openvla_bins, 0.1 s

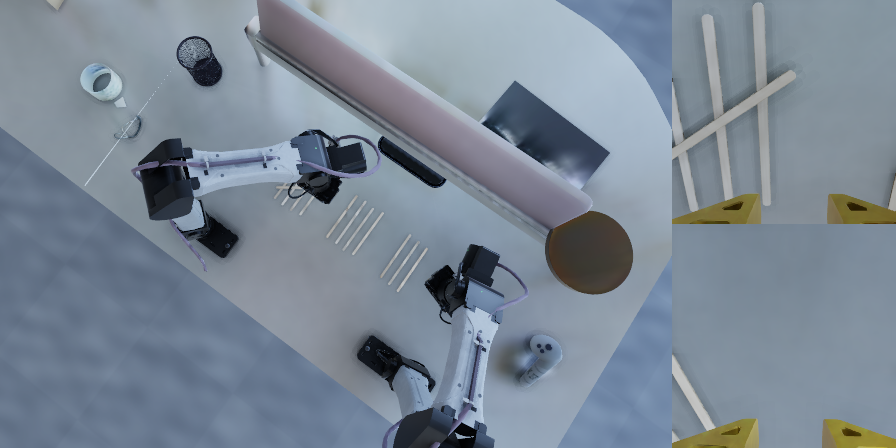R 250 157 876, 1 11 99, 59 80 -9, 22. L -38 -88 890, 1 12 99, 82 56 -8, 23. Camera 964, -1 -12 -99

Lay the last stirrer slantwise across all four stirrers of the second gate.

136 132 125 127 129 138 61 119 121 124 128 128 128 64
